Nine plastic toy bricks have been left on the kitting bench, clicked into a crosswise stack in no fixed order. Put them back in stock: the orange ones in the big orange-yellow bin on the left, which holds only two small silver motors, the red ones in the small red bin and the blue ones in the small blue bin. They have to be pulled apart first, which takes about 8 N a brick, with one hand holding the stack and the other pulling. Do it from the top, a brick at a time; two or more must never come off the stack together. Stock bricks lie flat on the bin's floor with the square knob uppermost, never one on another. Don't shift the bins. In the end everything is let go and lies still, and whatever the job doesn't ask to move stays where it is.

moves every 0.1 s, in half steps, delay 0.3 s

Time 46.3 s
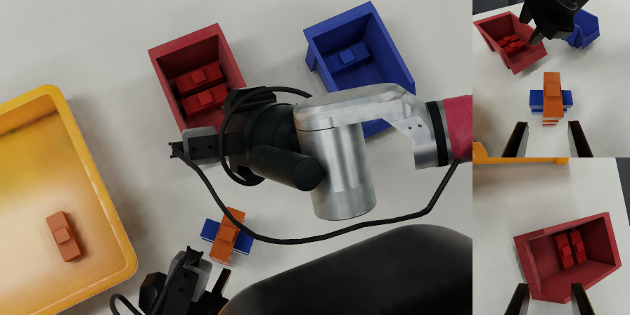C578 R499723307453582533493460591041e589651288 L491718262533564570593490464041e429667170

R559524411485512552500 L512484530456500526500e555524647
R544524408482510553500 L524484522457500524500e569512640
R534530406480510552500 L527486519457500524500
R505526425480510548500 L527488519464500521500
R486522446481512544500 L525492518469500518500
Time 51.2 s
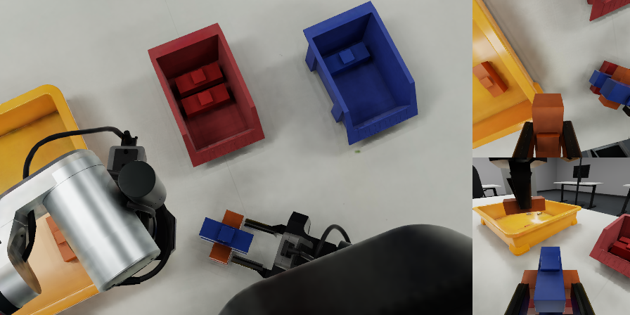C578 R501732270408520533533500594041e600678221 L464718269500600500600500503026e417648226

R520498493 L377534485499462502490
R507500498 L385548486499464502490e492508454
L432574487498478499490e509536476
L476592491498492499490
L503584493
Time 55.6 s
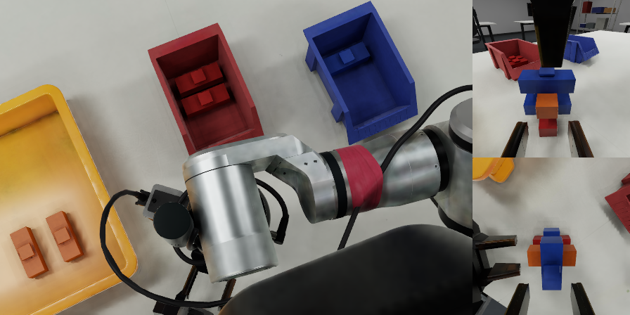C578 R498721271500600499534501594041e560661283 L493737259533520592594500466041e466676158

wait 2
R499524504 L507502522
R497548507 L512504541
R499546502 L513498539
R501532496 L510498525
R501518496 L508500514
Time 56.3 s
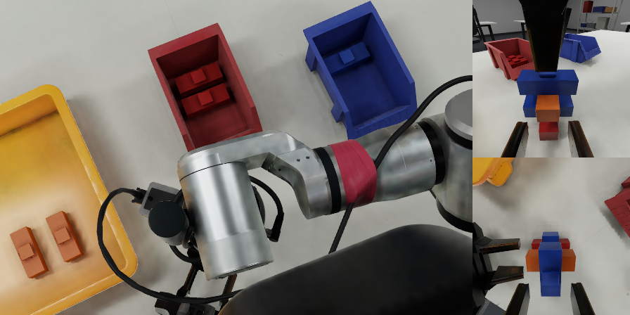C578 R497724272500600500533500594041e559660284 L493737262533520592594500467041e466677160

R501512496e498494506 L505500508
R499506497500498500468e497492507 L503502503500500500467
R501500503502498501468 L501502503500500500467
R499500502500500500481 L502500501500500500481
R500500500500500500484 L500500500500500500484
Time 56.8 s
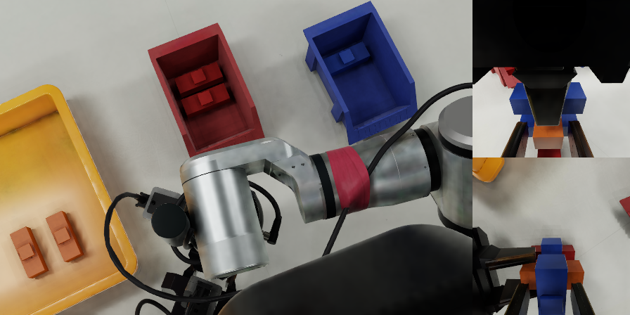C578 R497730272501600500533500594035e559661283 L495737267533520592594500467035e467679164

R500500500500500500484 L500500500500500500484
R500500500500500500484 L500500500500500500484
R500498500
R500496500
R500492500
R500488500 Le486500503
R498482499 Le484500502
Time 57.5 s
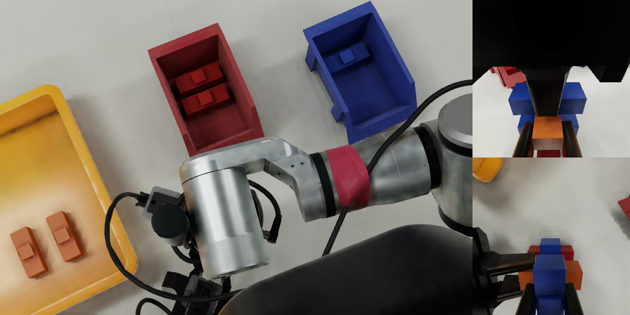C578 R497730272501600500533500594026e559660283 L495737267533520592594500467026e467679164

R498480499 L498504499
R496480499 L497508497
R497486501e497482514
R497492501e498484512
hold
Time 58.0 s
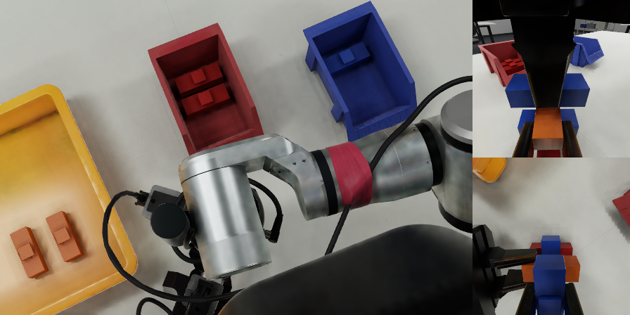C578 R497727272501600500533500594026e559659284 L495737268533520592594500466026e465679164

hold
hold
R512488513502516501490 L500500500500500500517
R523474528504532501490 L500500500500500500517
R543476555505556504490 L500500500500500500512
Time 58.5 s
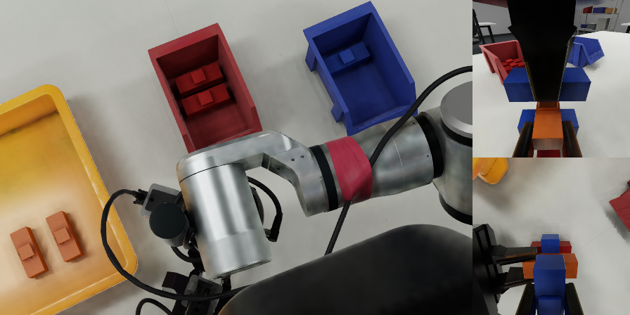C578 R497725272501600500533500594026e560657286 L495737267533520592594500467026e465679164

R556480571506576507490
R566490579506582507490
R565496576507582509490
R567502577505584510490e579494496 L494500483
R565506576504584512490e574494492 L488500463
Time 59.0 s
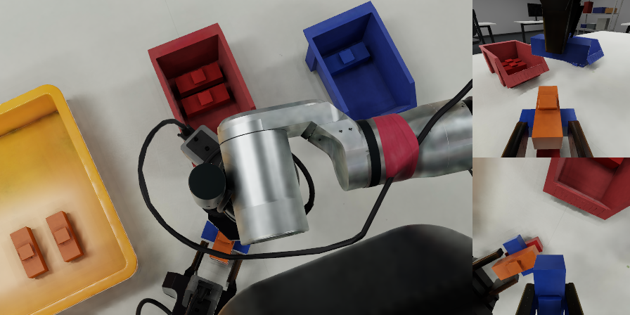C578 R506720284498600505573498568026e571656288 L495737267533520592594500467041e465679164

R566502581504584512490 L485502456
R567498577503582514490 L485500462e483486478
R568496579502582516490 L491500479e483492489
R569496578502584518490 L499500491
R568500579501584520490
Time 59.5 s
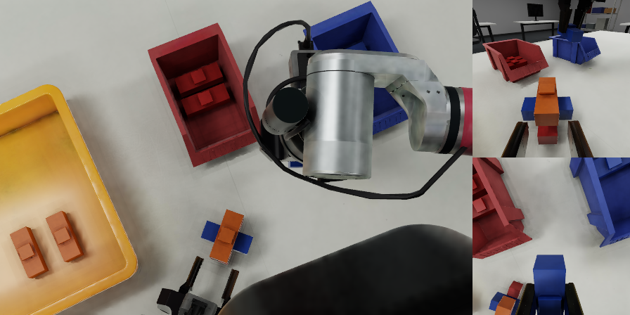C578 R522720304493599513600507495026e589656286 L493737261533520592594500467041e464677161

R567506577501580520490e532518465
R561512566500570517490e518522468
R548518553498560516490
R536516540498542510490
R525512524500528506490
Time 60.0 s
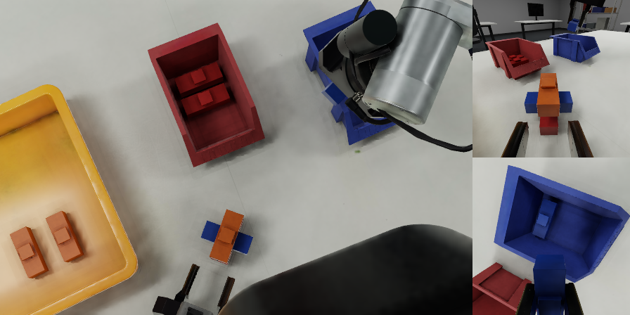C578 R538719325489597522566524429026e601657280 L492737259533520592594500467041e462676159

R513508511500514504490
R506506502
hold
hold
hold
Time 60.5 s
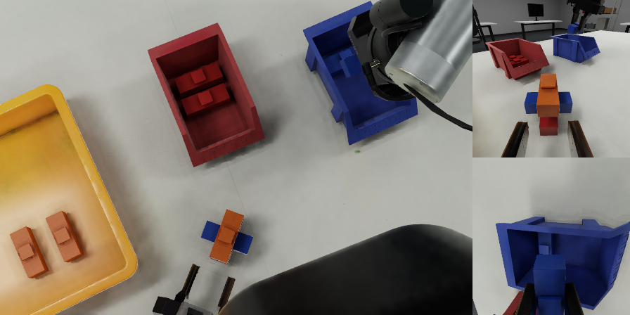C578 R544722333487596525542528414026e602659276 L492737259533520592594500467041e462676159

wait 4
R500524500
R500550500
R500572494
R500578496
R500568496
R500554496
R501536498
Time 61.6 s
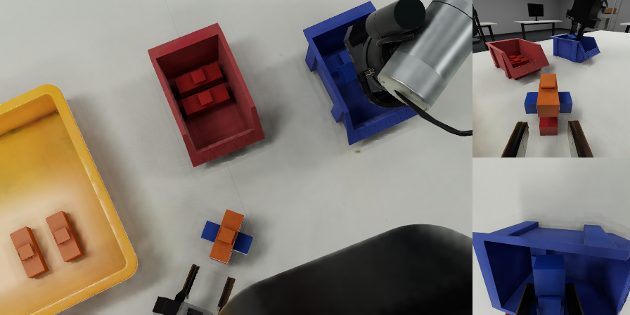C578 R544733333487596526541529413026e600663275 L492737259533520592594500467041e462676159

R499522497
R498512499
R498506499
R497502501500500500514
R497500501500500500507
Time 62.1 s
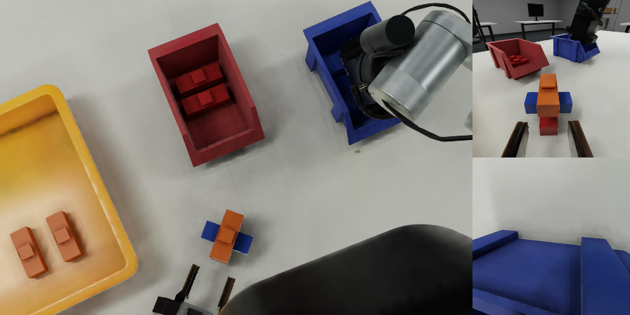C578 R544743333488596525541528413026e596666273 L492737259533520592594500467041e462676159

hold
hold
hold
hold
hold
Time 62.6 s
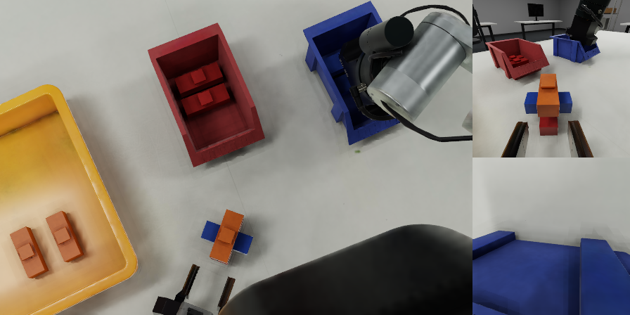C578 R544744333488596525541528413033e596666273 L492737259533520592594500467041e462676159

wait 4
R500480500 L500496500495500502500
R499462502 L498494499490500503500
R500432504 L498490499483502504500
R501412503 L498488499478502507500
R481416476509474505509 L498482499474504507500
R462426449515448510509 L499480497467506507500
R459458422521434512505 L499474502464506510500
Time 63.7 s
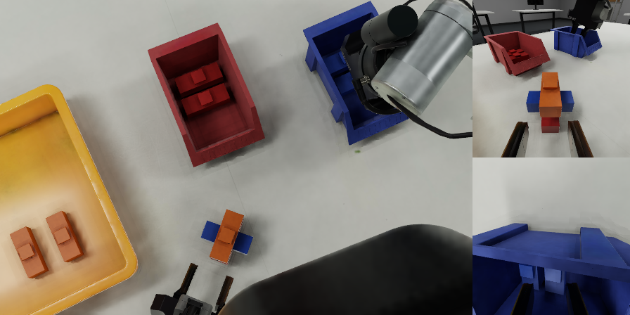C578 R544734332488596524541527413033e600663274 L492736259532530590594499467041e458674157

R456478413529426513500e559498446 L500470506462508511500
R458504403534426513500e551506434 L501470513461508513500
R458514407537430514500 L501472520463508514500
R464530409543432510500 L505472526463506514500
R464538414548434510500 L505476532463506518500
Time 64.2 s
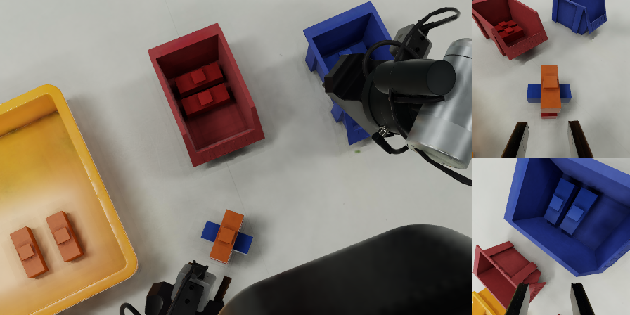C578 R533720317463588531575548455041e612659267 L491731259531562572593494464041e441671162

R468544411552438509500 L512478537465504519500
R473546413556442511500 L514482535465500519500
R477546408557446509500 L518486532465498519500
R480544411561450508500 L519490533465498519500
R473542413565456510500 L518492532468498518500
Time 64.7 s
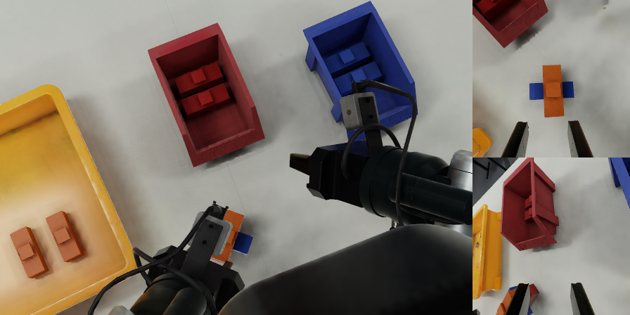C578 R522727295433566535574559533041e619662251 L492727264521588542593495463041e437677187

R469544418567462510500 L515490529468498516500
R465538435560472510500 L512492524473498513500
R463534452554480510500 L510494523479500511500e514470582
R468522471540488509500 L507496515484500509500e495468569
R477516483526494506500 L498494516490500509500
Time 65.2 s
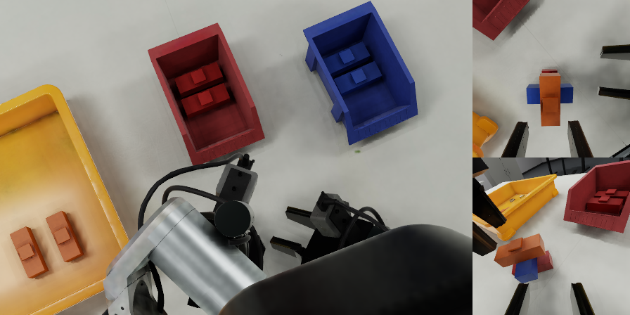C578 R514738274413537532542523588041e612672230 L495726269505599511594499466041e450679214

R489508494515498501500 L500496506494500504500
L501496503
Re505500508
Re505498508
hold
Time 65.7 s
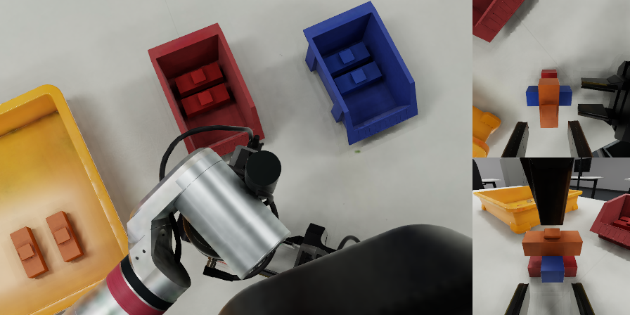C578 R508742268408523532533500594041e599678221 L497725272500600499594500467041e453675226

hold
hold
hold
hold
hold
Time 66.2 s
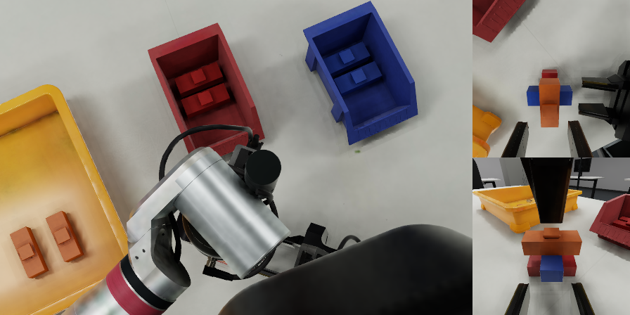C578 R508742268408523533533499594041e599678222 L496725272500600499594500467041e453675227

R485500507 L503522499
R470500512 L503542497
R468498511 L501546492e484494502
R473498509 L500540494e479488509
R483500506 L493526502
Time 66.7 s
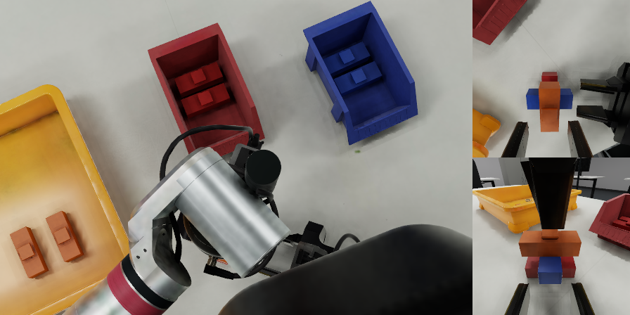C578 R506742269409524533534499594041e599679223 L497728272500600500594500467041e453675227

R488500504 L497518501
R493502502 L500510500
R494500500 L500506500e484486513
R496500499499500502468 L500504500500502500468e484486513
R498500499499500502468 L493502502501502503468
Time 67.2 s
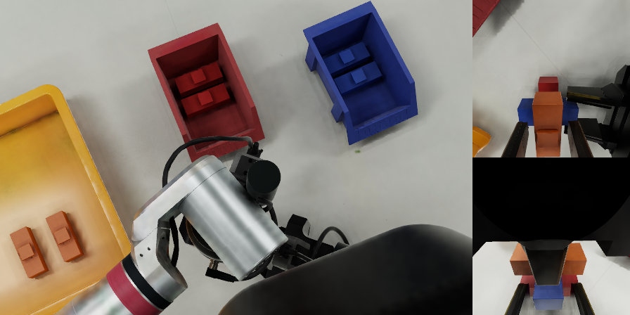C578 R501742271408523533534499594041e596680225 L497735272500600499595500467041e450674227

R497500501500500500482 L498502499502500501481
R497500501500500500484 L499502497500500500484
R500500500500500500484 L499502497500500500484
R500500500500500500484 L499502497500500500484
L499500497
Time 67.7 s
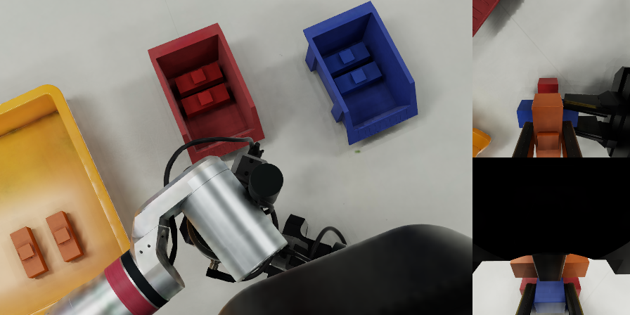C578 R501742271408523533533499594026e595680225 L497736272500600500594500467026e449672229

L501498498
L501494498
L500488500e485484518
L502482501e481478521
R501502503 L501478503
R505506504 L506480502
